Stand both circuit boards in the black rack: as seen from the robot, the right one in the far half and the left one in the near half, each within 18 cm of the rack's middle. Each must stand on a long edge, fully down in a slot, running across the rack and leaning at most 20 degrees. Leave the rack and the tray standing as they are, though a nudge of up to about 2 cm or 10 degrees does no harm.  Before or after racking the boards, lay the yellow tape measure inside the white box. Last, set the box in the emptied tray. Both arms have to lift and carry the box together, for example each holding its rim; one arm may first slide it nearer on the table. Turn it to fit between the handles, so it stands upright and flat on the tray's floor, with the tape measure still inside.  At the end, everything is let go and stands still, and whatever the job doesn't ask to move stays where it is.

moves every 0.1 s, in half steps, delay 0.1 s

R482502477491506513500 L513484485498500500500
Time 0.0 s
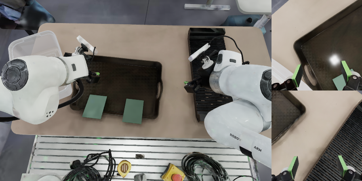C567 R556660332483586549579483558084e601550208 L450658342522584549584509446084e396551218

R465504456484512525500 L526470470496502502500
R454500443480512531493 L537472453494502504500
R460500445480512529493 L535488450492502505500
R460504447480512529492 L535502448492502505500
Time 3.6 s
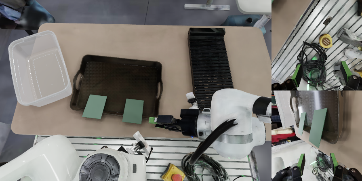C567 R513670288416550519549586489057e615552221 L481671250501600501571500429084e385556197

L503502488
L503502492
hold
hold
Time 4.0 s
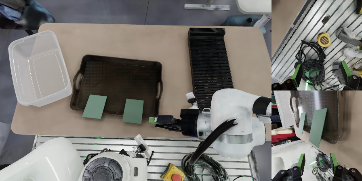C567 R513670288416550519549586489057e615551221 L481671248500600501571501429084e385556198

hold
R472508504 L504526498498504500500
R445518510 L504552496498510500500
R431528513 L506570496498512498500
R437528512 L506564496500512498500
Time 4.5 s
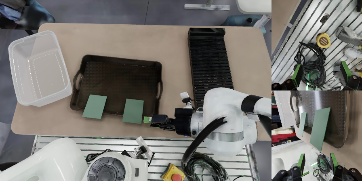C567 R506673289416550519549587489057e607551223 L482678247499600499567500426084e389554201

R451520513 L504560494502512500500
R457522511 L504562496502512500500
R468518506 L504564500500512500500
R480512503 L504562500500512500500
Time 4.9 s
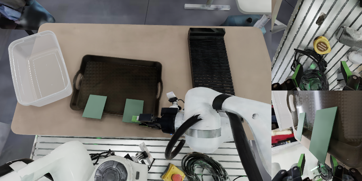C567 R496678291416550519549586489057e591552226 L483691246499600500560500420084e398552209

R494500502500502500460 L504536502502506500500
R500496500500502500460 L502510502
R500496500500500500460 L498494504
R500496498500500500460 L498496500
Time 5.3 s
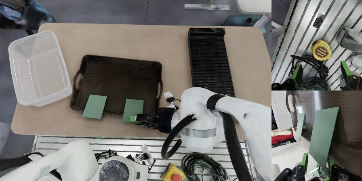C567 R494678292416550519549586489039e588552226 L483697246500600500557500418084e405552215

R500496498500500500465
R500496498500500500474
R502496498500500500484
R504500498500502498491
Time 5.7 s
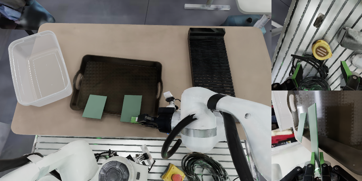C567 R493677292415549519548587489008e589552226 L483697246499600500557500418084e405552214

R512480497500502498493
R518452497500500498494
R526432500502498498494
R526430502502496498500
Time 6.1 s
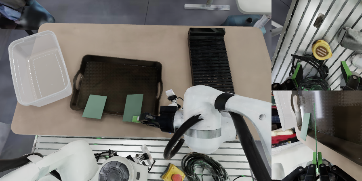C567 R496671292416550520549586489002e597551225 L483697246499600500557501418084e405552214

R533444514506490496500
R544456523507484491500
R552472535509480489498
R554482534511476489498
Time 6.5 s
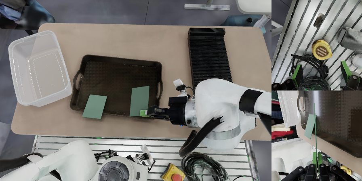C567 R504661296417554516554584498002e611551222 L483697246499600500557501418084e405552214

R552492535511476487498e517502487
R553492536511476487498e507500487
R553490538513476487498
R551492537511476487498
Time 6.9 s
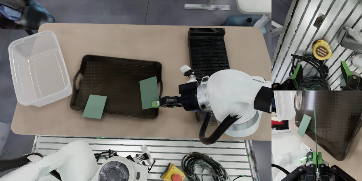C567 R516660304421562507562577516002e615551220 L483697246499600500557501418084e405552214

R553494538511476489498
R553492538511474487498
R553492540513476487498
R553492538513476487498
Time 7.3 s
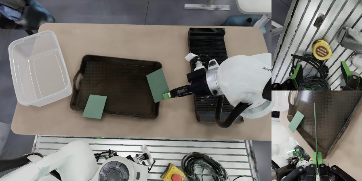C567 R527659312428569500565568534002e614551221 L483697246499600500557501418084e405552214

R553492538513476489498
R555492538511476487498
R555492540511476487498
R553492538513474487498
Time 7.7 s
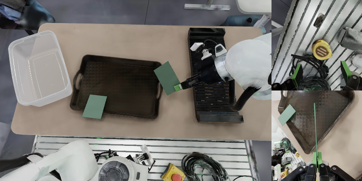C567 R539659320436576495564557552002e610551223 L483697246499600500557501418084e405552214

R553492540513474487498
R553492538511476487498
R555492538511476489498
R555492540513476489498
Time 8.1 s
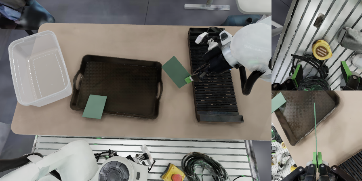C567 R551658328445583492558545568002e605551227 L483697246499600500557501418084e405552214

R555492540513476487498
R553492538513476487498
R553492538513476487498
R555492540513476489498
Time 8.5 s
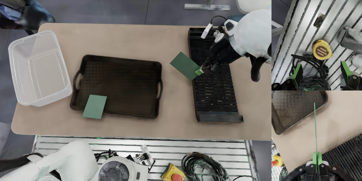C567 R563658337456589492549531581002e600552232 L483697246499600500557501418084e405552214

R553492540511476487498
R553492540511476487498
R553492538513476487498
R553492538513476489498
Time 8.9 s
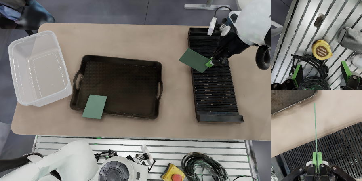C567 R574657345467594494537519591002e595554236 L483697246499600500557501418084e405552214

R555492538513476489498
R553492542513476487498
R553492540513476487498
R553492540513476487498
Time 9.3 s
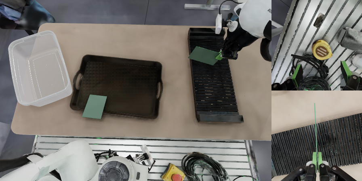C567 R586657354477597498521507598002e591556240 L483697246499600500557501418084e405552214

R532496524508486493498
R525504518506490496498
R527508520508488495498e505504512
R534508524508488495498e505506514
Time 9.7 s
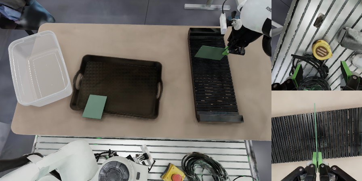C567 R594657359483599502510500599002e589557243 L483697246499600500557501418084e405552214

R517502511504492498498
R504506504
R502514502
R508518503
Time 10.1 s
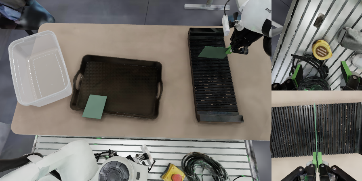C567 R598659361486599503506497600002e590558245 L483697246499600500557501418084e405552214

R504512504
R502508502
R502508502
R504510502
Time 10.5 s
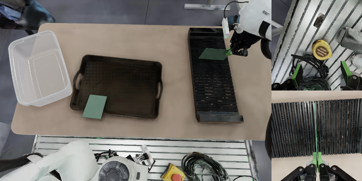C567 R600663361486599503506497600002e589559247 L483697246499600500557501418084e405552214

R502510502
R498504502
R496498502
R496494502
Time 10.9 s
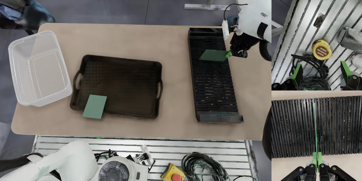C567 R601665361486599503506497600002e588559248 L483697246499600500557501418084e405552214

R498494502
R498494502
R498496500
hold
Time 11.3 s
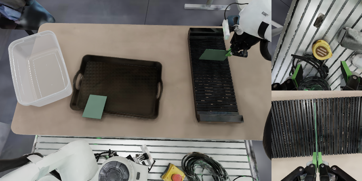C567 R601664361485599504506497600002e589559247 L483697246499600500557501418084e405552214

hold
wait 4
R500508506 L498524500
R501514510500498500498 L498548500
R501518510 L502564500
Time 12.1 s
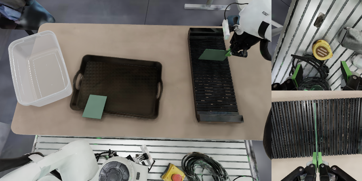C567 R600665362485599504505497600002e588559248 L483700246499600500557501418084e406552216

R500514506 L504558502
R500506502 L504530502
R502506502 L502526500
R500508502 L502528500
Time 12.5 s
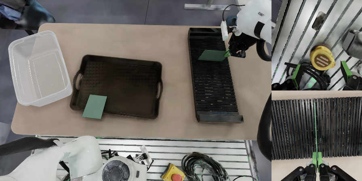C567 R600667362485599503505497600002e587561249 L483709246499600500557501418084e416554228

R500510502 L502534500
R502508502 L502520502
R502508502 L502512502
R502508502 L500512498
